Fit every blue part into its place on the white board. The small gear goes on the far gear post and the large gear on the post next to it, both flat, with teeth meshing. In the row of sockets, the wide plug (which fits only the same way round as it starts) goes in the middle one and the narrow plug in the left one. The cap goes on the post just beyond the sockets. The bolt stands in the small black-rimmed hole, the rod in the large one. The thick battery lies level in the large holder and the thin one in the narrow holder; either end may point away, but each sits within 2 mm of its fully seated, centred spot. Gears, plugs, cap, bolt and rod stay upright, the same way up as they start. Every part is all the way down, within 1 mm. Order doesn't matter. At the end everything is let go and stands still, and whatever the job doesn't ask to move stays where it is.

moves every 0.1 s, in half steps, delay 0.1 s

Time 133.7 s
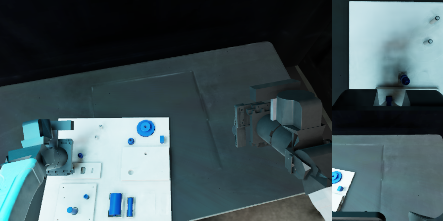C563 R554645314483569571598502521073 L429694299499595532600501501007

L501502496
L501504496
L501502496
L501502496
L501502496
L501502496
L501502496
L501502496
L501502496
L501502496
L501502496
L501502496
L501506496
L501508496
L501506496
L501504496
L501504496
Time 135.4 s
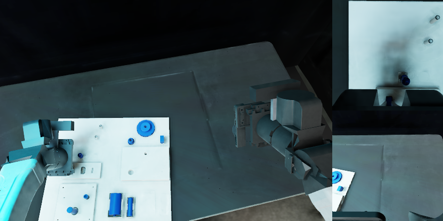C563 R554645314483569571598502521073 L429695299499595532600501501007

L501504496
L501504496
L501504496
L501504496
L501504496
L500494498
L500486500502500500494
L500486500504500501514
L500486500502500500513
L500486500502500500512
L493486503
L493486503
L495486503
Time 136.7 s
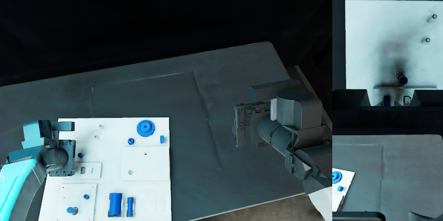C563 R554645314483569571598502521073 L430695299501595532600499500019

L495486503
L495486503
L495486503
L496486507
L498486510
L500488510
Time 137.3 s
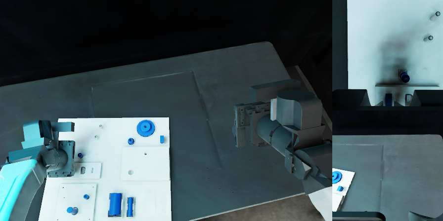C563 R554645314483569571598502521073 L429695298499595531600501501019

L502490509
L502492509
L503494507
L501496506
L501496506
L501496506
L501496506
L501496506
L501496506
L501498504
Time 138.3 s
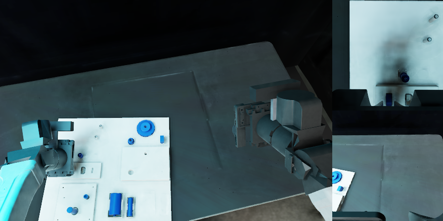C563 R554645314483569571598502521073 L429694298498595532600501501019

hold
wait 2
L501482504506500501500
L500462508512500503500
L513432513514500503500
L527414517514502503500
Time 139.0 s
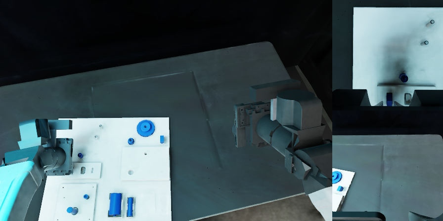C563 R554645314483569571598502521073 L429690300498593535600502501019

L551436520508500500500
L575466522506500499500
L589494517
L561506504494496499500
L557506509496494501500
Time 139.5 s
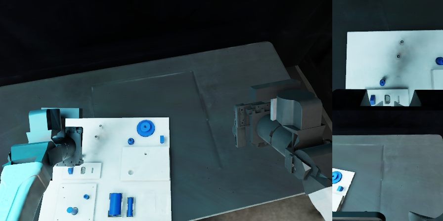C563 R554645314483569571598502521073 L441678305499590543600502498019

L563512513496494501500
L576516516496496501500
L559524510494496501500
L557530511492494500506
L562534515491494502506
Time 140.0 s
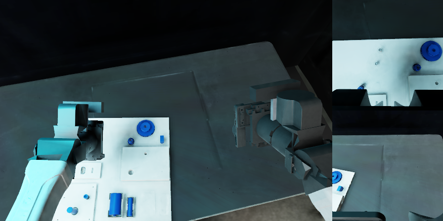C563 R554645314483569571598502521073 L454675308500588547600501498020

L578532518493496503500
L559532510491496502500
L557534509491496502500
L560534514491494502500
L574536517491496504500
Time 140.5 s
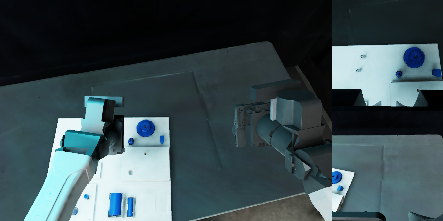C563 R554645314483569571598502521073 L467674313501588548600500498025

L560536508491496504500
L558536507491496504500
L561536510493494504500
L574536517493496504500
L558540507491496504500
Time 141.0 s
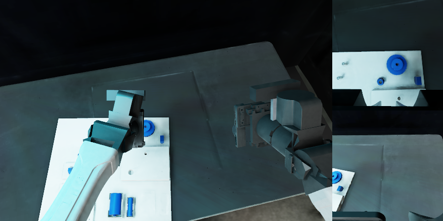C563 R554645314483569571598502521073 L481674317502587550600500497025

L554548507491496504505
L548554507491496504505
L549556510492496506500
L551556504490498506500
L539552501490498506500
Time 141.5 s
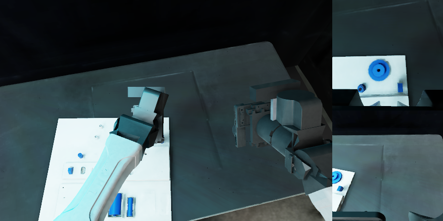C563 R554645314483569571598502521073 L493676321503586550600499497029

L523556499490496506500
L511560496490496506500
L507562496490496506500
L509562496492498506500
L510564492490498508500
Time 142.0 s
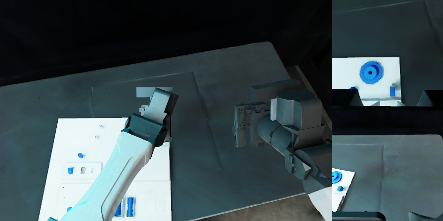C563 R554645314483569571598502521073 L498678322502586551600498498029

L509570488488500507500
L509574488488500507500
L505568489488500507500
L502566484488500509500
L500564482486500509500
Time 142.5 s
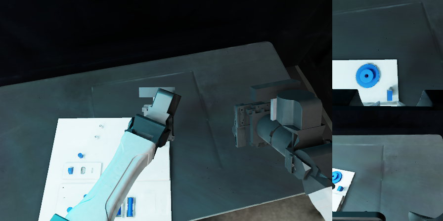C563 R554645314483569571598502521073 L499680324503585552600498498029

L500562482486500509500
L500562482486500507500
L500560482488500507500
L500550484488500507500
L497534487492500506500
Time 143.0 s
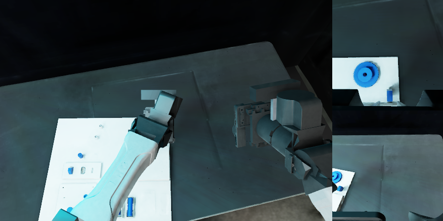C563 R554645314483569571598502521073 L500684323501587549600500498029

L497514493
L495502495
hold
hold
hold
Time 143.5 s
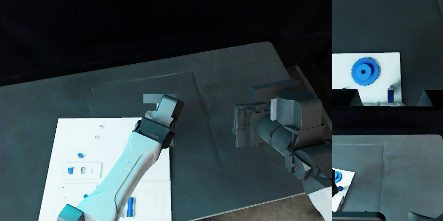C563 R554645314483569571598502521073 L499688322499588547600502498029

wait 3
L500496500
L500496500
L500496500
L500496500
L500496500
L502496500
L501494502
L501494502
L501494502
L501494502
L504504507500498498500
L507510512
L508516516
L508516516500496498500
L508522518
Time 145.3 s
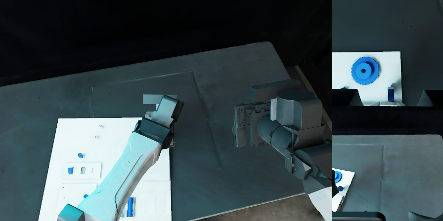C563 R554645314483569571598502521073 L499688321499588547600502499029

L508526518
L508530520
L508532520
L508528518
L507524516
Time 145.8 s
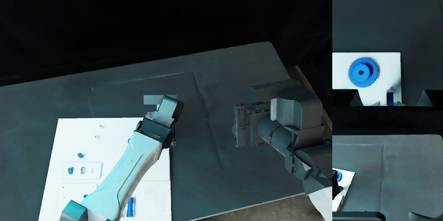C563 R554645314483569571598502521073 L500691322499588547600501500029

L505520515
L505518515
L505516515
L504514511
L502506509
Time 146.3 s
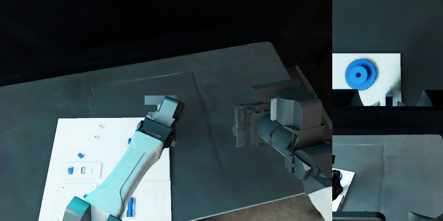C563 R554645314483569571598502521073 L500693323499589546600501500029

L501498506
L501496504
L500496502
hold
hold
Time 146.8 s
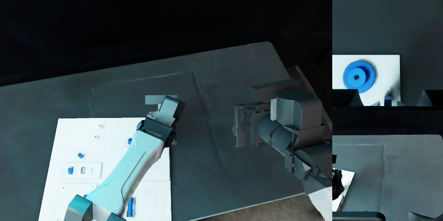C563 R554645314483569571598502521073 L501694324499588547600501500029

hold
hold
L498500500500500502471
L498500500500500500471
L498500500500500500485
L499502498500500500491
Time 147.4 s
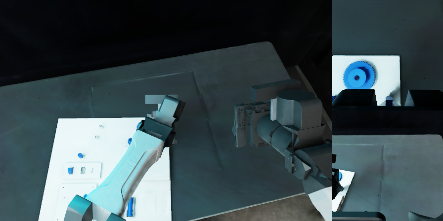C563 R554645314483569571598502521073 L501693324499588547600501500009

L499502498500500500491
L499502498500500500491
hold
hold
L499502498
L499502496
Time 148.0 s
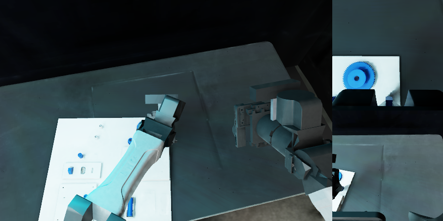C563 R554645314483569571598502521073 L501693324499588548600501500009

L499502496
L497502495
L499502498
L499502498
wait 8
L500484500502500500491
L501468502505500497491
L484434496
L469402491
L450402486509500496491
L432414492514500495491
L419440487511502496491
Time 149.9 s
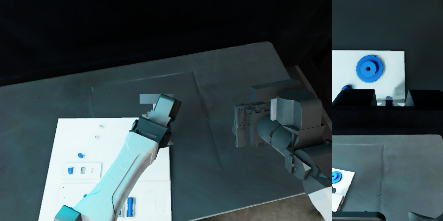C563 R554645314483569571598502521073 L495686320497588547600502502009

L445464491507506497491
L447476488504508499491
L446476483505508497491
L431472478505508495491
L448464492509506496491
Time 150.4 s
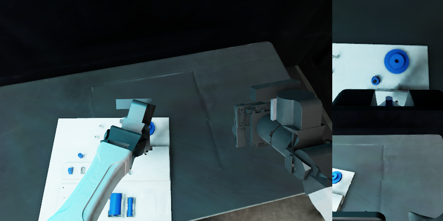C563 R554645314483569571598502521073 L481684315495588547600503504009

L448464492509508496491
L445468489509508496491
L433474480507508497491
L448472492507508497491
L449472490507510497491
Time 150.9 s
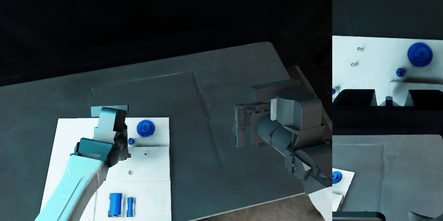C563 R554645314483569571598502521073 L466683310495588547600503505009

L445474487509510496491
L429474479509508498491
L448472492509508498491
L450474492509510498491
L447478490509512498491
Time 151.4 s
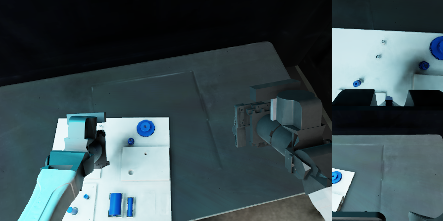C563 R554645314483569571598502521073 L454683305494588547600503506009

L434480482507510497491
L452478493509508498491
L467486500509510498491
L477496503509512498491
L475502500509510498491
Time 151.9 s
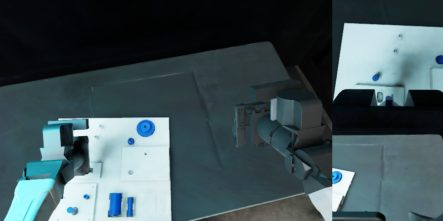C563 R554645314483569571598502521073 L443684301495588547600503505009

L477500501508508500491
L485490505508508500491
L492488508509508498491
L495488513509506498491
L495492511509506498491
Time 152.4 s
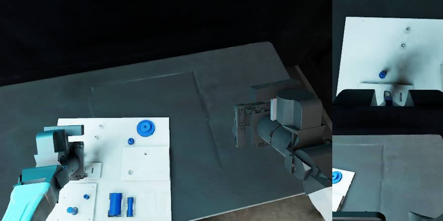C563 R554645314483569571598502521073 L439688299496588547600503504009

L495494511509506498491
L496498509506506499491
L495496511506506499491
L497492514506504499491
L497490512506504499491
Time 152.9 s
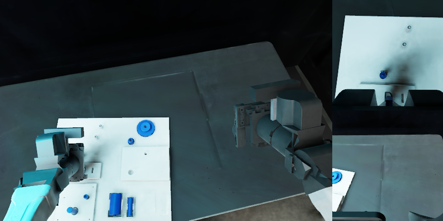C563 R554645314483569571598502521073 L439690299496587548600503503009

L497490512504504499491
L497488512504504499491
L497488512504504499491
L497488512504504499491
L497488512504504499491
L499488512504504499491
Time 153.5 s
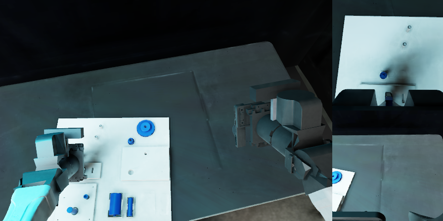C563 R554645314483569571598502521073 L439690299497587549600502503009

L499488512
L499488512
L499488512
L498492508
L500496502
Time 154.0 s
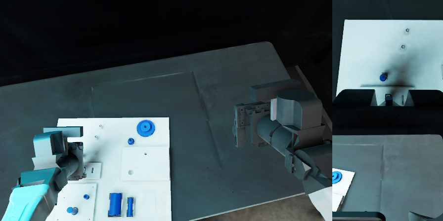C563 R554645314483569571598502521073 L439689300498587550600502501009

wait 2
L500502500
L500504498
L500506498
L501508496498500500491
L501510496
L501512496496500499491
L501514494
L501516494
L503518495495498497491
L503520495493494496491
L501522494494500499491
L497522493493506503491
L499522494494502501491
L502526492492498498491
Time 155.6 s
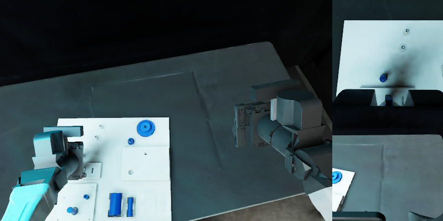C563 R554645314483569571598502521073 L439689300498587550600502500009

L502530492490498498491
L501530494490498498491
L501526494492498498491
L503520497494498499491
L503516497
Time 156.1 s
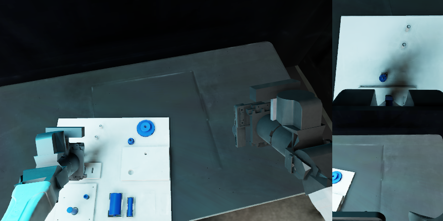C563 R554645314483569571598502521073 L438692300498588548600502500009

L503516497
L503516497
L503516497
L502512499
L502508499
L502504499
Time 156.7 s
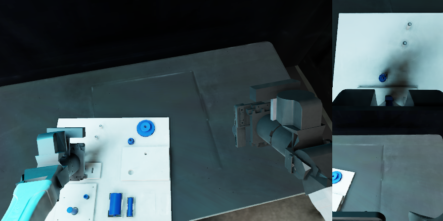C563 R554645314483569571598502521073 L438693299498589546600502500009

L502504499
hold
hold
hold
hold
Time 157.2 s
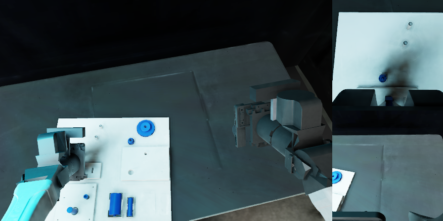C563 R554645314483569571598502521073 L438694299498589546600502501009

L500502498500500500514
L499502498500500500512
L499502498500500500512
hold
hold
hold
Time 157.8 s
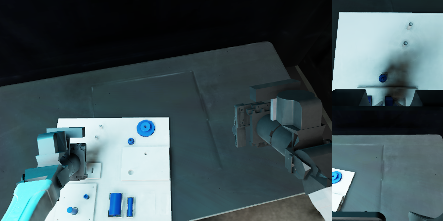C563 R554645314483569571598502521073 L439694299498589546600501501020

hold
L501502496
L501502496
L501502496
L501502496
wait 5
L499480504506500499500
L498462508512500501500
L514436518514502501500
L526412529516506502500
L548420542514510501505
